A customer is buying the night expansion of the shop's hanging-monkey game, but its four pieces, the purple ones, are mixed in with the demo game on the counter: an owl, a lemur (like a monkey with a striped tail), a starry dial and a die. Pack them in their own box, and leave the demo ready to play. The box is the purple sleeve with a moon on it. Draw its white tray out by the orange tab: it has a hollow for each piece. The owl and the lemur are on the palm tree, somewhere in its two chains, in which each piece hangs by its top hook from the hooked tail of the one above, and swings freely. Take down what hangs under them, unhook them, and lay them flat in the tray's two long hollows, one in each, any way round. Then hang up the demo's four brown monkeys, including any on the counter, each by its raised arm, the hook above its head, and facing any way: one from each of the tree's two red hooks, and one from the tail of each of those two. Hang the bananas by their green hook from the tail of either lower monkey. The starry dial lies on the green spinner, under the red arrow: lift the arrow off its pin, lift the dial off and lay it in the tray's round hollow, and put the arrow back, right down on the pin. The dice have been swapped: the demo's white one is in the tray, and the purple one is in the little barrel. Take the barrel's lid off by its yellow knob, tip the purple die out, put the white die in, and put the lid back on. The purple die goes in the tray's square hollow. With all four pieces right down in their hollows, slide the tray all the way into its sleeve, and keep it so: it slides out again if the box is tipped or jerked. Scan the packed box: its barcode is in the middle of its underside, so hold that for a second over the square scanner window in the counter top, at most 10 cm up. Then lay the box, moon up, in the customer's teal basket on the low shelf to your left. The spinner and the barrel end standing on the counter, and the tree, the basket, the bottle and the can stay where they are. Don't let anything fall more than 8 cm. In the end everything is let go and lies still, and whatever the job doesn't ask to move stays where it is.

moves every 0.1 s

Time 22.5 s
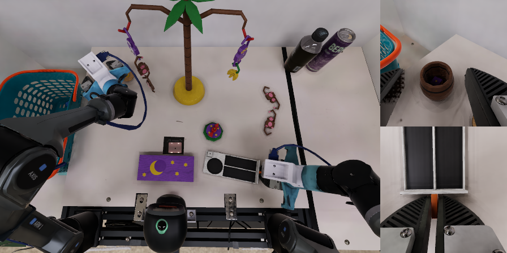C574 R552647254467594507520500598007 L414634339440545566574501567071

hold
hold
hold
hold
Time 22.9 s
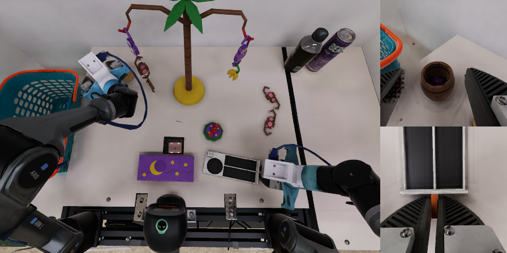C574 R552647254467594507520500598007 L414634339439544566574501568071

hold
hold
hold
hold
hold
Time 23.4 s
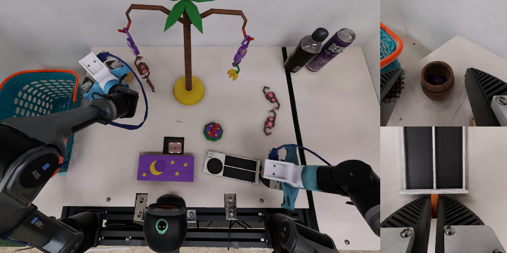C574 R552647254467594507520500598007 L414634338439544566573500568071

R500500500500500500518 L498508503
R500500500500500500518 L496516507
R500500500500500500511 L493520509
L491520510
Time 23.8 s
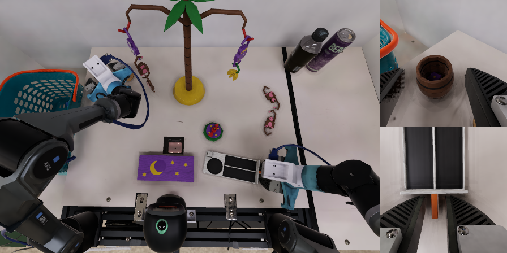C574 R552647254467594507520500598024 L414639340438544565573501568071

L490518510
L492516510
L495511508
L498506506
